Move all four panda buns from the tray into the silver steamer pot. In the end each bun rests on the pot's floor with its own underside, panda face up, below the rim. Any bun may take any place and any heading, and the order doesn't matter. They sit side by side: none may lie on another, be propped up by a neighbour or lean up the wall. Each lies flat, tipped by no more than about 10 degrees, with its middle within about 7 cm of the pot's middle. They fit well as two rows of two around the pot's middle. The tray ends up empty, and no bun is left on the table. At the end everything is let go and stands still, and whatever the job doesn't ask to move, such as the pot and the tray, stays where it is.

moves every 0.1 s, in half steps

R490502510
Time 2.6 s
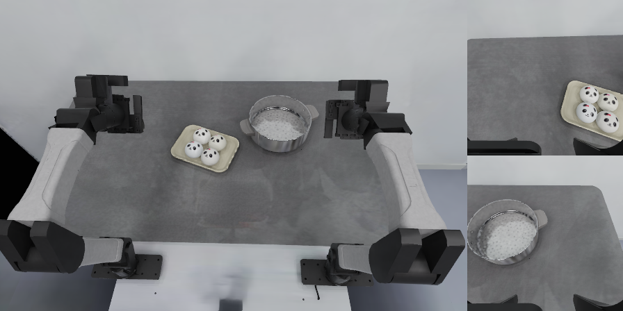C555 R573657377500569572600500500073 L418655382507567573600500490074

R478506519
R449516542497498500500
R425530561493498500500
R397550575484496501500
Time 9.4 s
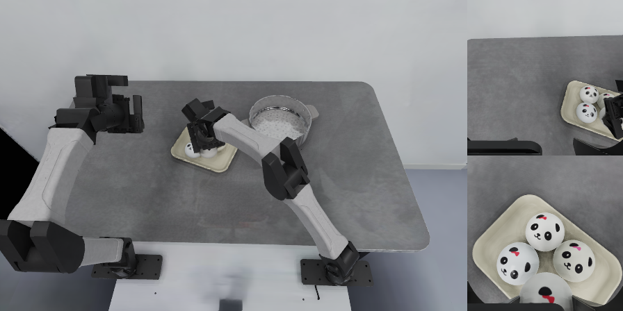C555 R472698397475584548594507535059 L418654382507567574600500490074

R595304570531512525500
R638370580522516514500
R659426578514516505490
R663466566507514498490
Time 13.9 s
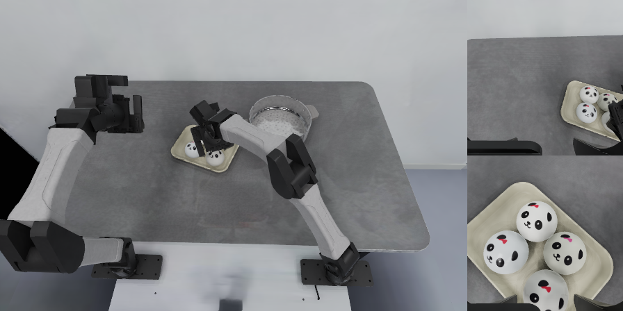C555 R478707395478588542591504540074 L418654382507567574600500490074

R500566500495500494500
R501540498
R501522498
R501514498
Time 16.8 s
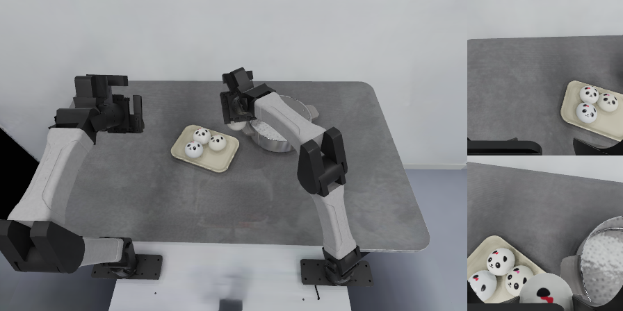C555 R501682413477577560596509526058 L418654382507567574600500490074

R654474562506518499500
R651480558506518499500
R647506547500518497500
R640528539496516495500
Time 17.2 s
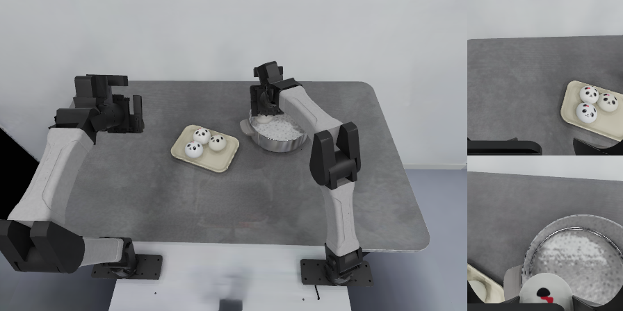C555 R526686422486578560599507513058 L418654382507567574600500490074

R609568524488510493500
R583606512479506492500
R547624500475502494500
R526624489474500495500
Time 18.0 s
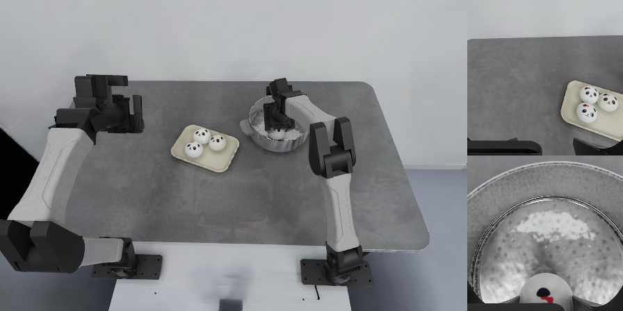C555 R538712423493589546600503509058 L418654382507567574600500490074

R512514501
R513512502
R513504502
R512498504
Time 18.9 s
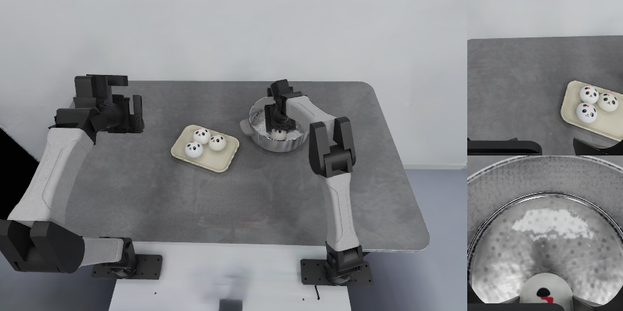C555 R539714423493589544600503509058 L418654382507567574600500490074

R502498501
hold
hold
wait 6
R499496502502500501516
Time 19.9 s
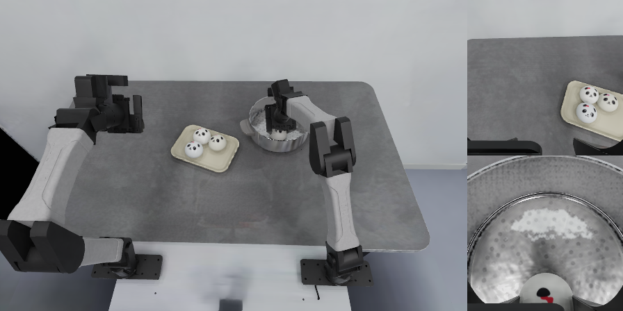C555 R540714423493589544600503509061 L418654382507567574600500490074

R499494502502500501516
R498486503502500501510
R499480504504500501500
R498456509509500502500
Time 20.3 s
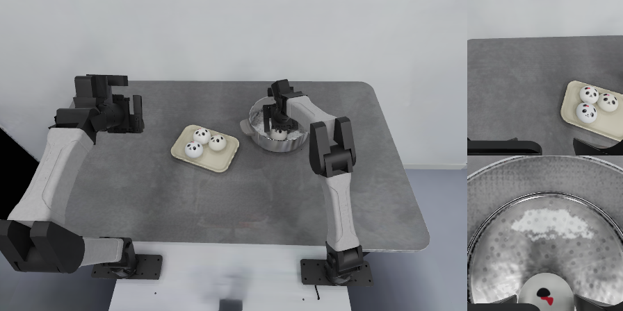C555 R539714423493589544600503509075 L418654382507567574600500490074

R496434512515500504500
R495384516525500506500
R495334521536500509500
R488288516547494510500
R480272507553490509500
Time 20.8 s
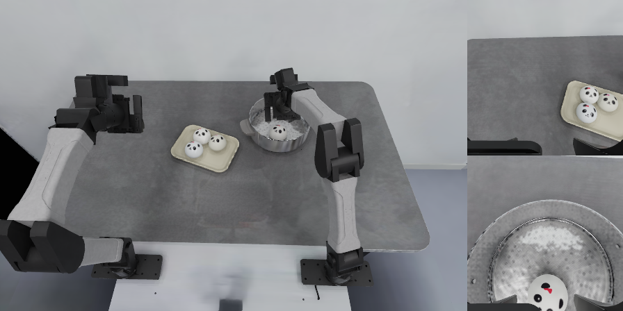C555 R539694426490581557599505510075 L418654382507567574600500490074

R439304485547484510500
R402348467538480509500
R354428449522474507500
R334486442510474503500
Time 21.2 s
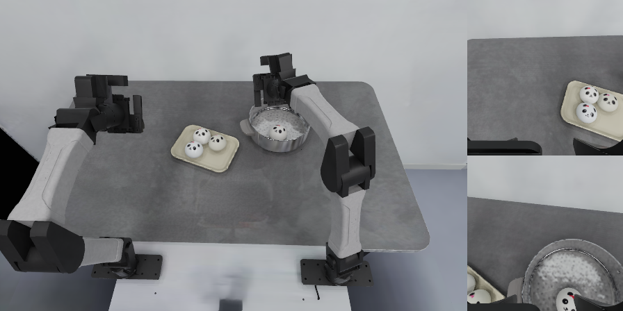C555 R522672423477567571597508524075 L418654382507567574600500490074

R342536438501478498500
R356556443498484496500
R371584449493488492500
R379614452488490489500
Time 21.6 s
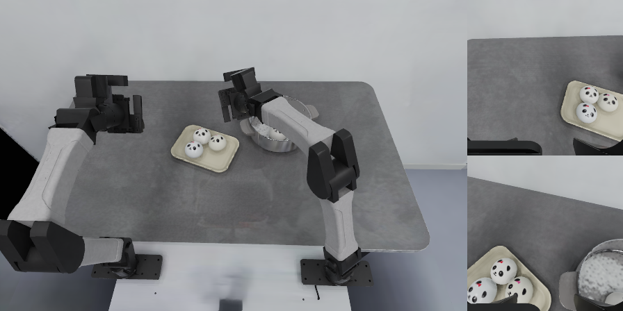C555 R496679413467566567592507539075 L418654382507567574600500490074

R400632461484494485500
R417628468482498484500
R446588489488504489500
R465546507496506495500
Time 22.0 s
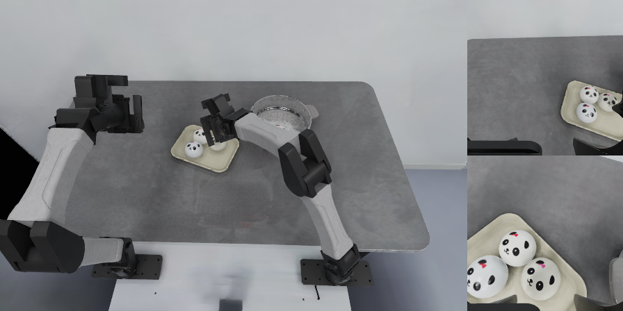C555 R484701406470577556590503543075 L418654382507567574600500490074

R479502515504508501500
R486482515506506502500
R490482513506506502500
R491488508504506501500
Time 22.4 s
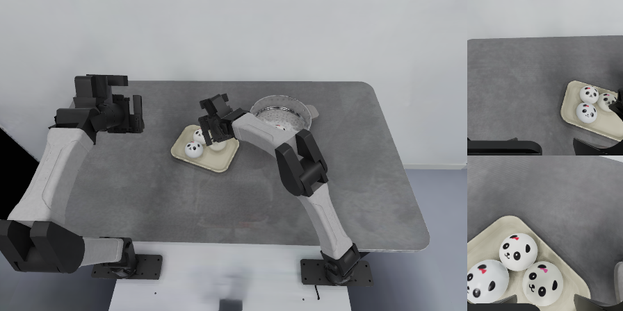C555 R482702408471577557591503542075 L418654382507567574600500490074

R492492507504506501500
R492492507504504501500
R492494504
R493498502
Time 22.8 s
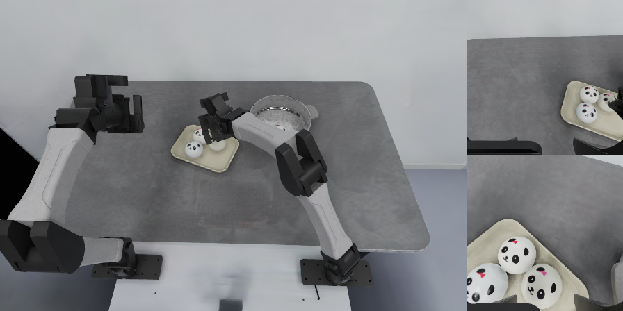C555 R482701409472576559592502540075 L418654382507567574600500490074

R494500498
R496502499
hold
hold
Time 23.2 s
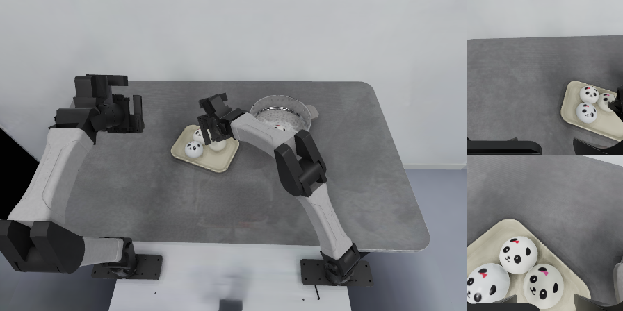C555 R482702408472576559592502540075 L418654382507567574600500490074

hold
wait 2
R498516506
R496534512
R495554514
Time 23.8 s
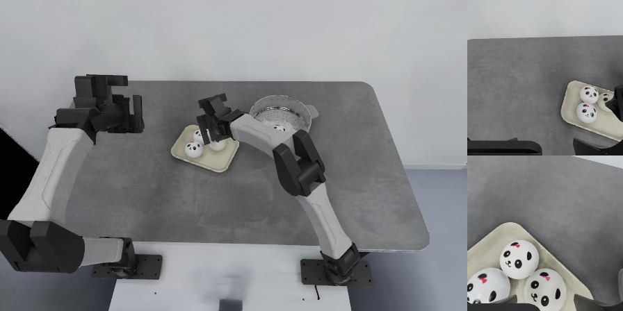C555 R480704410471574560591503540075 L418654382507567574600500490074

R495568514
R497560510
R497544510
R498518509
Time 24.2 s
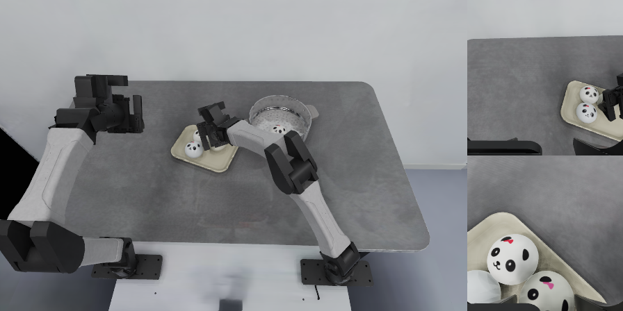C555 R479714411473576559592502540075 L418654382507567574600500490074

R500502507
R501494506
R502494504
R504496505
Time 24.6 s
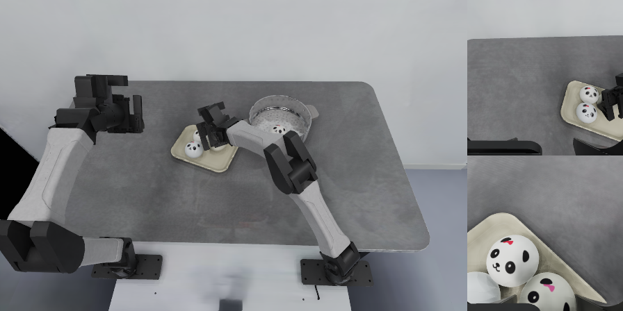C555 R479714412472576559592502540075 L418654382507567574600500490074

R503496502
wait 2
R500498500500500500495
R500498500500500500495
R500498500500500500490
R500498500500500500490
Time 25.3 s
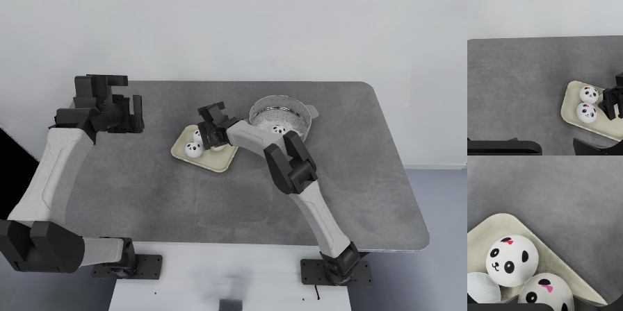C555 R479714412472576559592502540062 L418654382507567574600500490074

R500498500500500500490
R500498500500500500494
R500498500500500500495
R500498500500500500495
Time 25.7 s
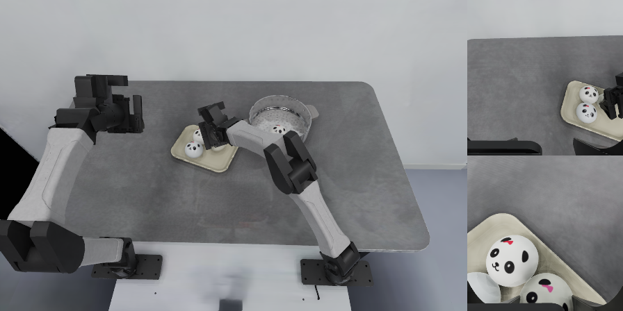C555 R479714412472576559592502540059 L418654382507567574600500490074

R499482502502500501505
R496468505505500504500
R494424508511500508500
R492382511516500515500
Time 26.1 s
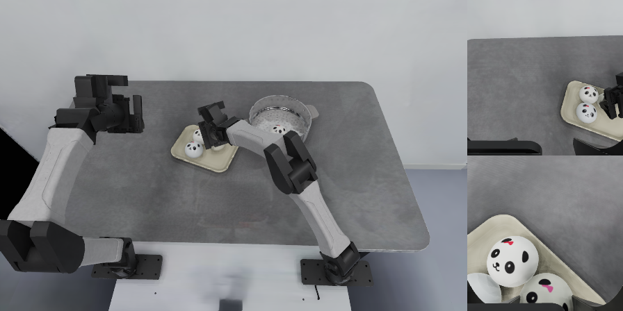C555 R479713412472576559592502540059 L418654382507567574600500490074

R496326515526508522500
R500276517533516529500
R541272533532534531500
R583298546527550530500
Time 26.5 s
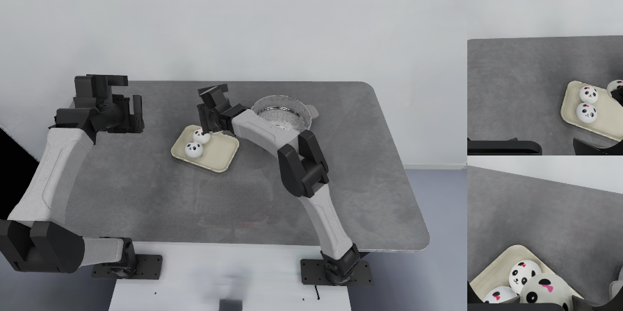C555 R479688415468564570593508535059 L418654382507567574600500490074

R634368562518566523500
R671428575507578518500
R686480571499582512500
R684500564497582510500
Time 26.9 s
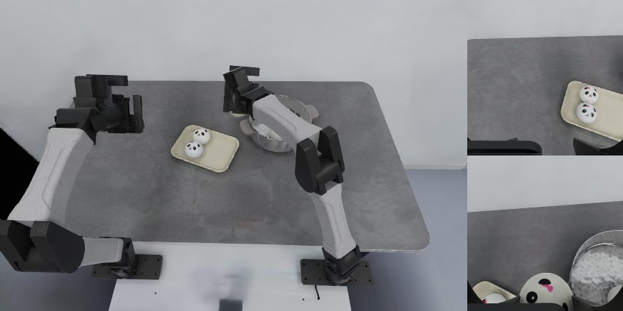C555 R504679425492562578599513499059 L418654382507567574600500490074

R674516554497580510500
R666536548496580509500
R663568539491576506500
R662594530486574502500
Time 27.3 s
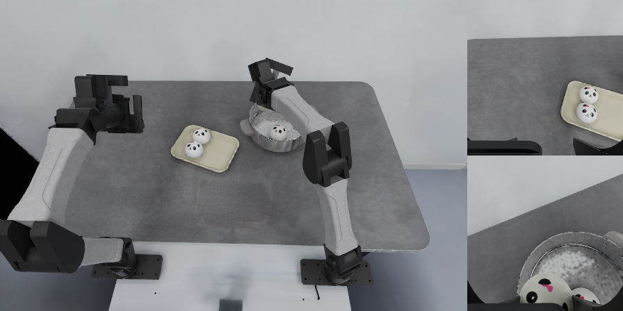C555 R530683433520566573591515461059 L418654382507567574600500490074

R657610517483560500500
R649610511485548496500
R613604499484530495500
R582614486479518492500
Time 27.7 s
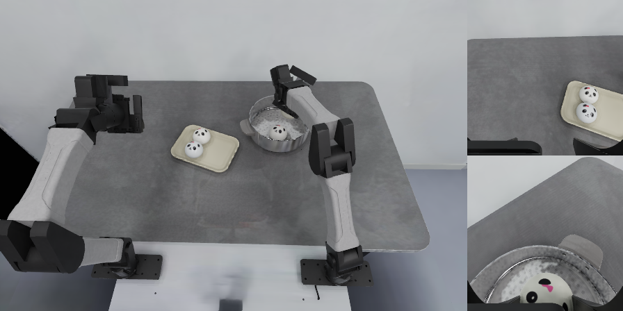C555 R552697437536570561579511440059 L418654382507567574600500490074

R542614477476508492500
R520606473478504493500
R513582475482502494500
R513562480486502495500
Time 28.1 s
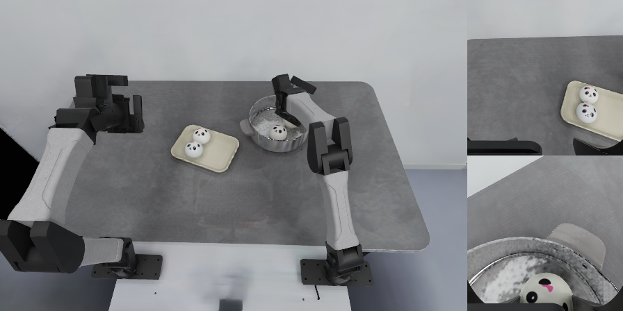C555 R554708435539574555579505438059 L418654382507567574600500490074

R512546481490502497500
R512540481491502496500
R512538481491502496500
R512538481491502496500
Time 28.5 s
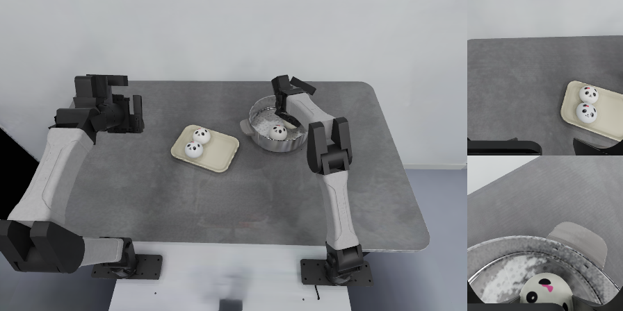C555 R554709435539574555579505438059 L418654382507567574600500490074

R512538481491502496500
R512538481491502496500
R512532484492502497500
R509518492
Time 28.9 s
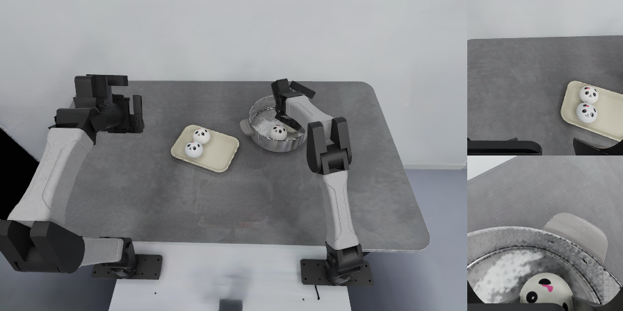C555 R555713433540575552579502438059 L418654382507567574600500490074

R507506498
R506498502
R504498501
R504498501
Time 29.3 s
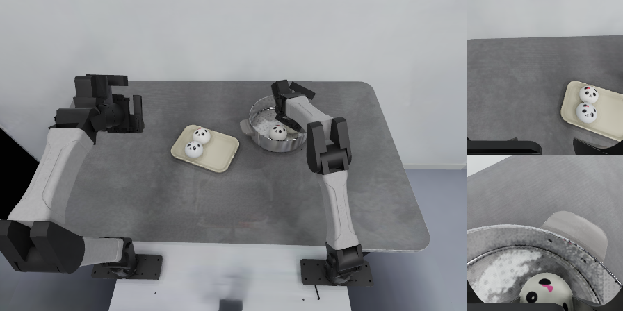C555 R555713433540575552578501438059 L418654382507567574600500490074

hold
hold
hold
hold
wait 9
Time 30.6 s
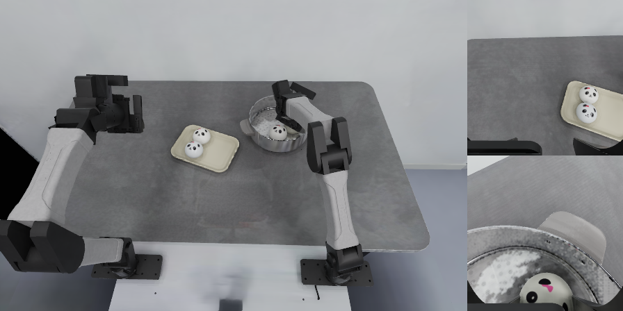C555 R556714433540575552578501438058 L418654382507567574600500490074

R499496502500500500516
R499494502500500500516
R498486503502500501510
R498480506
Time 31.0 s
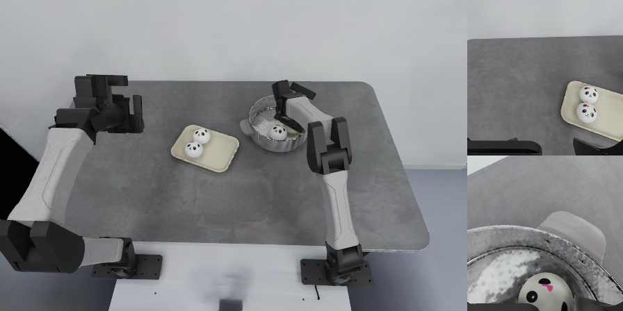C555 R556714432541576551578500438075 L418654382507567574600500490074

R498458509508500503500
R496436515515500504500
R495388521524500505500
R495342524532498507500
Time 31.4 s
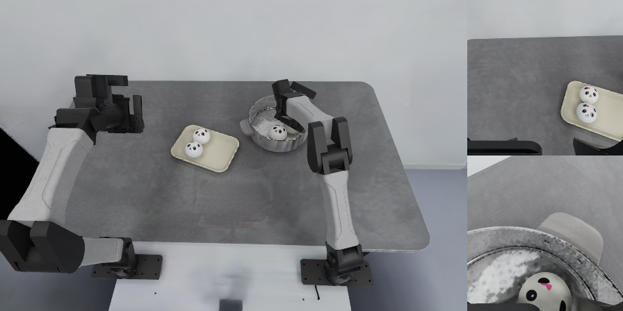C555 R556711433540575553578502438075 L418654382507567574600500490074

R486298522541492508500
R478276516544484508500
R438298499538470506500
R397336481528458503500
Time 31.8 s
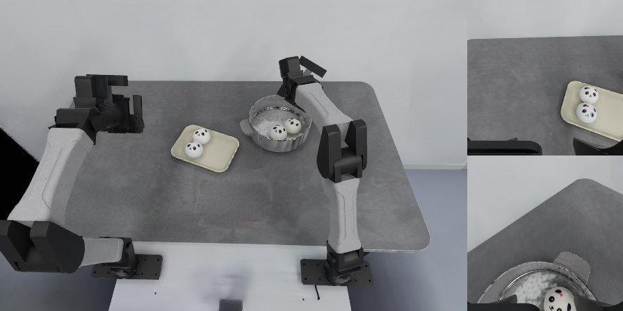C555 R554679436535562571581518444075 L418654382507567574600500490074

R353398466513446500500
R318440457505438496500
R311472449499434494500
R317482444498436493500
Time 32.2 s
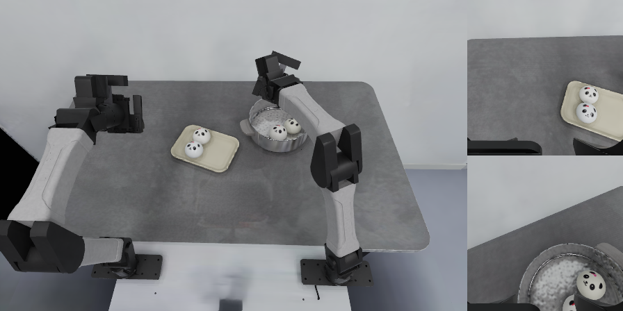C555 R531672432516559579592519467075 L418654382507567574600500490074

R327488441496438492500
R331494439496438492500
R330508436496436492500
R329522435494436491500
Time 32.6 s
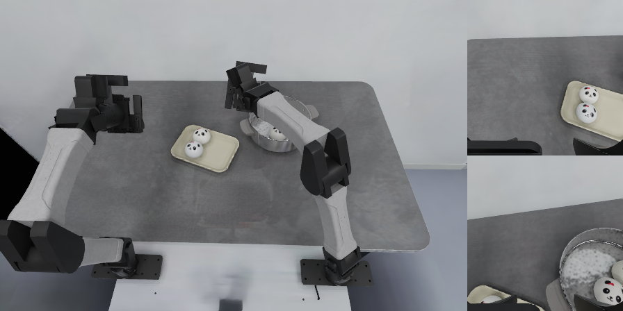C555 R502673420492561579599513500075 L418654382507567574600500490074

R333544433491438488500
R335564430488438486500
R344580429485444484500
R350584426485452484500
